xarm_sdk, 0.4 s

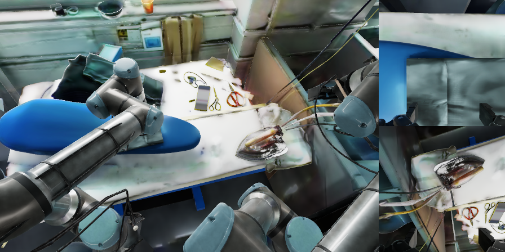R 377 -367 415, 48 0 -88, 0 100 0, 88. L 397 252 178, -1 0 -100, -30 95 1, 87. Camera -126 40 972, 56 2 -83, 5 -100 1
right.set_servo_cartesian([376.6, -366.8, 414.7, 179.8, 28.6, 179.8])
right.set_gripper_position(850)
left.set_servo_cartesian([397.2, 251.5, 178.3, 179.6, -0.3, -162.3])
left.set_gripper_position(849)

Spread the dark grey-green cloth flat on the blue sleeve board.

left.set_servo_cartesian([398.0, 251.9, 173.6, 180.1, -0.1, -162.4])
left.set_gripper_position(382)
